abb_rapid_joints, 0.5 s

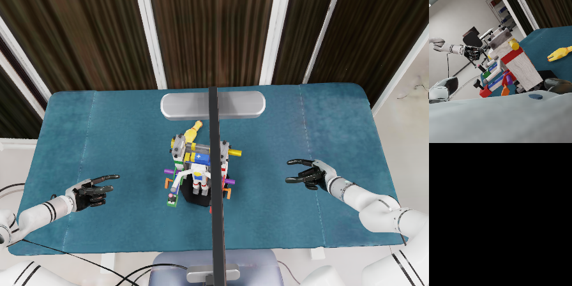R joints 30 -35 23 -110 -84 11 98, 392 -251 257, 29 96 -6, 76 -26 -59, 104, tips -15 68 143, -23 160 147, -24 69 86, -40 74 74, -55 78 62. L joints -42 -45 6 -81 127 47 200, 391 288 255, 23 -97 13, 65 5 -76, 100, tips -10 67 142, 0 157 149, 10 72 83, 28 75 80, 45 79 71. Camera -43 0 1238, 49 -2 -87, -6 -100 -1
T_ROB_R: MoveAbsJ [30.5,-35.1,22.7,-110.5,-84.3,10.8,97.8], vmax, fine, tool0;
T_ROB_R: g_MoveTo 104.3;
T_ROB_R: Set_thumb [-14.9,68.4,143.3];
T_ROB_R: Set_index [-22.9,160.1,147.2];
T_ROB_R: Set_middle [-23.9,68.8,85.9];
T_ROB_R: Set_ring [-39.5,74.4,73.5];
T_ROB_R: Set_little [-55.4,77.6,62.1];
T_ROB_L: MoveAbsJ [-41.8,-44.7,6.1,-81.3,127.4,46.8,199.6], vmax, fine, tool0;
T_ROB_L: g_MoveTo 100.5;
T_ROB_L: Set_thumb [-9.9,67.1,142.4];
T_ROB_L: Set_index [0.3,157.4,149.1];
T_ROB_L: Set_middle [10.2,72.4,83.3];
T_ROB_L: Set_ring [28.4,75.3,79.9];
T_ROB_L: Set_little [45.0,79.3,70.7];

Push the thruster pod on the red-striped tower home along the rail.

Stop;
